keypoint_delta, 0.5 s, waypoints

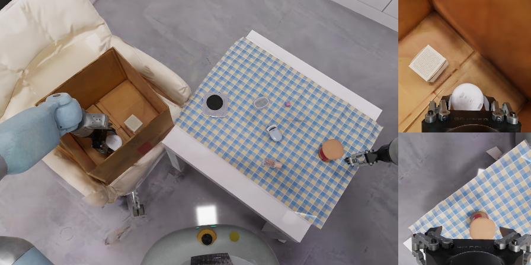R 474 925 202, -4 99 16, -96 1 -27, 103. L -293 1078 281, 21 98 -2, -8 0 -100, 58. Camera 1075, 0 96 28, 100 0 0

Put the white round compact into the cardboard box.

R500500500 L500508501499500480502500522
